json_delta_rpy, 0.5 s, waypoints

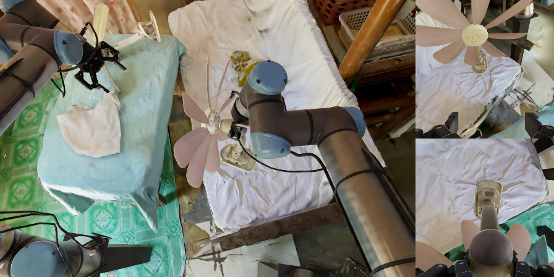R 462 -105 301, 7 19 -98, -98 20 -3, 48. L 556 289 369, -17 -62 -76, -91 39 -11, 88. Camera 114 -103 1026, 38 10 -92, 13 -99 -5

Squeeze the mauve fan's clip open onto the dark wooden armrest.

{"right": {"position": {"x": -28.7, "y": -24.2, "z": 25.9}, "rotation": {"roll": 0.3, "pitch": 0.7, "yaw": 31.1}, "grip": 0.09}, "left": {"position": {"x": -0.6, "y": 0.5, "z": 0.7}, "rotation": {"roll": -0.1, "pitch": -0.2, "yaw": 0.1}}}
